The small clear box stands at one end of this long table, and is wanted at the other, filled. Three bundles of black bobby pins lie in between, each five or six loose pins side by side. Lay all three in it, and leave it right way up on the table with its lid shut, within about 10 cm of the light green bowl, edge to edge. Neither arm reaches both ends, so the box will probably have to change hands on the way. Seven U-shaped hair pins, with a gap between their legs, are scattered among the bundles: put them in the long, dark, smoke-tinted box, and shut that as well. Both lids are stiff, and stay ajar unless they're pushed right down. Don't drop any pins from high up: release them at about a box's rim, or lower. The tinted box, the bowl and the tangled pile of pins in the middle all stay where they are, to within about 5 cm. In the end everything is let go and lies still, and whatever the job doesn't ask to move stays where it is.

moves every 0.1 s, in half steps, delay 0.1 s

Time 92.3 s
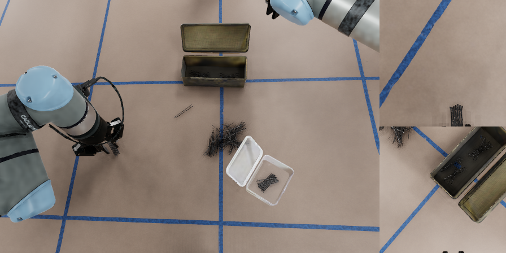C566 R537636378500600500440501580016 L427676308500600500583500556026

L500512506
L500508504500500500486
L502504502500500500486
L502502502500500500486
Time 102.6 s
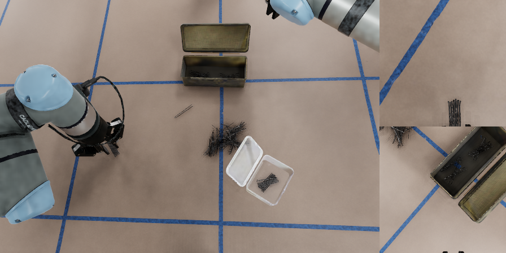C566 R537636378500600500440501580016 L429673306500600500583501555026

L528454459
L519470471
L511484483
L506492492
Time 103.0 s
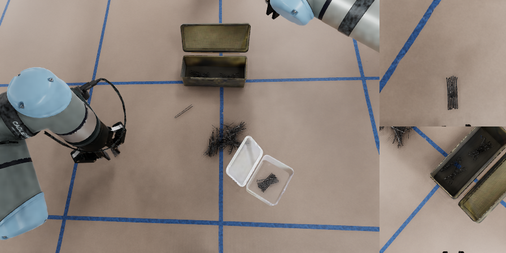C566 R537636378500600500440501580016 L432667301500600500583500555026

L504496498
hold
hold
L498502504
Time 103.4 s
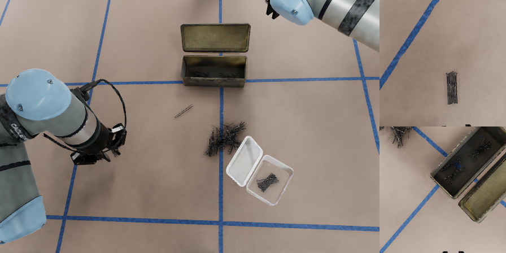C566 R537636378500600500440501580016 L433666300500600500583500555026

L498502504
L498502504
L498502504
hold
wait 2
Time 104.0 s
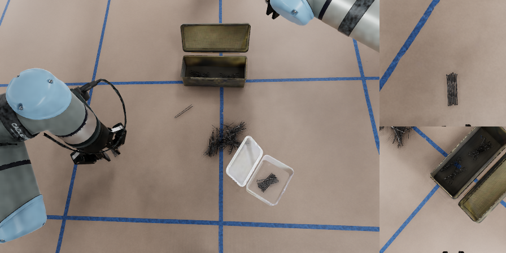C566 R537636378500600500440501580016 L432666300500600500583500555026

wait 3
L489518517
L478534533500502500500
L466552550
L459564558498504500500
L466560548
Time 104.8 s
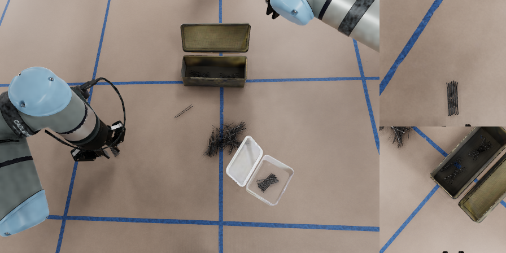C566 R537636378500600500440501580016 L430669304500600500584500555026

L474554535
L483542521
L491532512
L496522506
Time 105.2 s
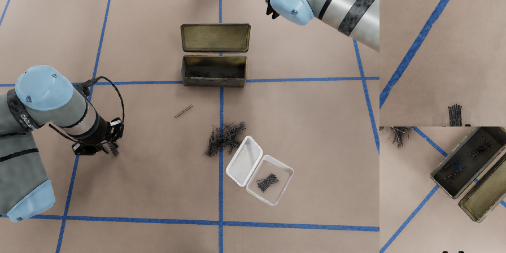C566 R537636378500600500440501580016 L427676308500600500584501554026

L498516502
L500510502500500500486
L500506500500500500486
L500504500500500500486
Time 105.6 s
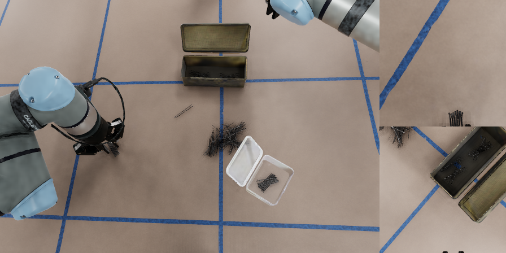C566 R537636378500600500440501580016 L427678309500600500584501554026

hold
hold
hold
hold
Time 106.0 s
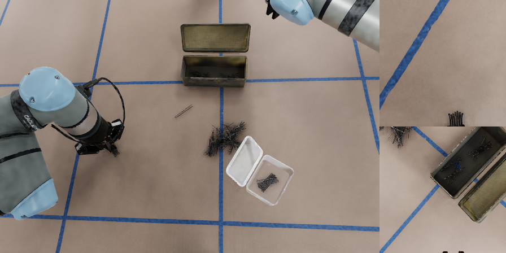C566 R537636378500600500440501580016 L427678309500600500584500554012

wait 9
L500502498
hold
hold
hold
hold
hold
hold
hold
L500502500500500500487
L500502500500500500487
L500502500500500500487
hold
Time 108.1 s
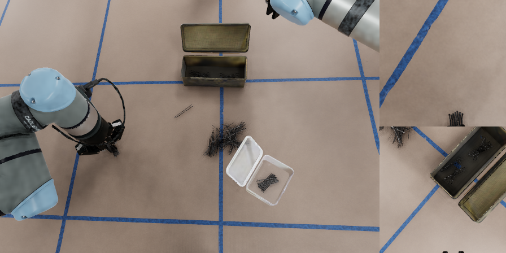C566 R537636378500600500440501580016 L427678309500600500584500554007

L496498500
L496498500
hold
hold
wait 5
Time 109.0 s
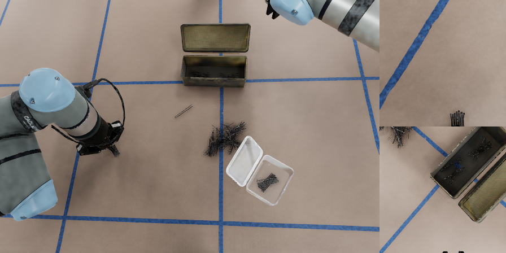C566 R537636378500600500440501580016 L426678309500600500584501554000

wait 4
L504482496500500500526
L508464492500500500526
L519444471500500500526
L530430453500500500526
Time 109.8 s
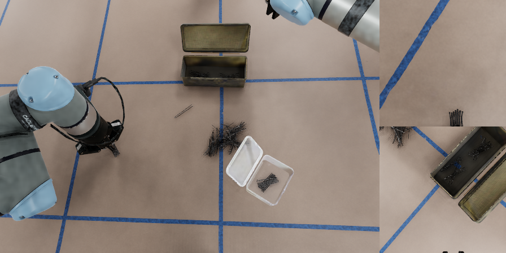C566 R537636378500600500440501580016 L427676309500600500584500554006

L533432444500500500513
L535436440
L526454455
L517472469
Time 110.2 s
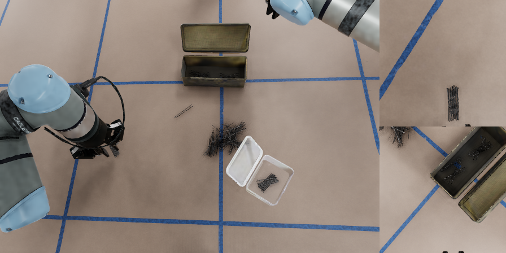C566 R537636378500600500440501580016 L431668303500600500584500554026

L509484482
L505494488
L502498492
L502500494
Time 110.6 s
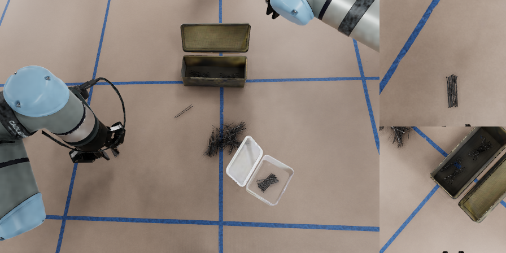C566 R537636378500600500440501580016 L432665301500600500584500554026

L500502496
hold
hold
hold
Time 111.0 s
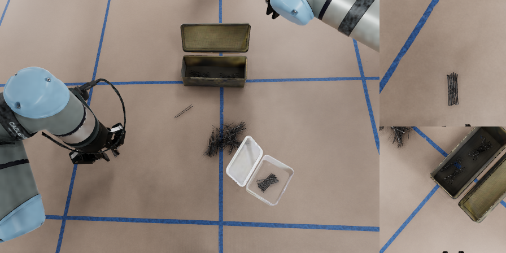C566 R537636378500600500440501580016 L432665300500600500584500554026

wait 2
L489518521
L480538537
L471554553500502500500
L465564566
L473560553
L480554541
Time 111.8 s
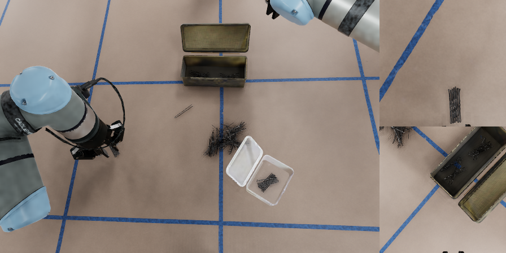C566 R537636378500600500440501580016 L429671305499600500584501554026

L489540525
L495530514
L498520508
L500512506
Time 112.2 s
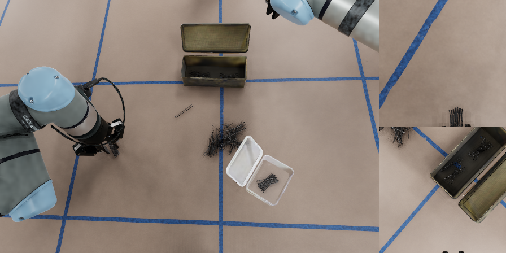C566 R537636378500600500440501580016 L427677308499600500585501553026

L502508504
L502504502
hold
hold
